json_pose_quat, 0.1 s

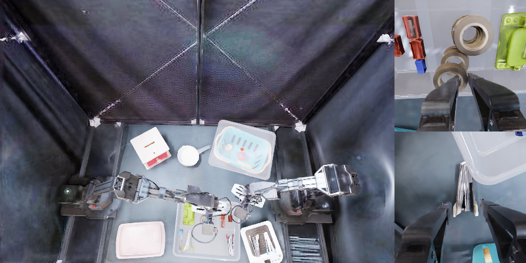R 7 -236 49, 1 1 -100, 47 89 1, 38. L -49 -60 71, 0 -2 -100, 3 100 -2, 11. Camera -222 1 1250, 44 0 -90, 2 -100 1
{"right": {"position": [0.007, -0.236, 0.049], "rotation": [0.002, 0.240, 0.971, 0.004], "gripper": 0.038}, "left": {"position": [-0.049, -0.060, 0.071], "rotation": [0.000, -0.017, -1.000, 0.008], "gripper": 0.011}}

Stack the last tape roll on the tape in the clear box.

{"right": {"position": [0.008, -0.238, 0.026], "rotation": [0.004, 0.239, 0.971, -0.002], "gripper": 0.039}, "left": {"position": [-0.050, -0.055, 0.047], "rotation": [-0.003, -0.016, -1.000, -0.005], "gripper": 0.000}}
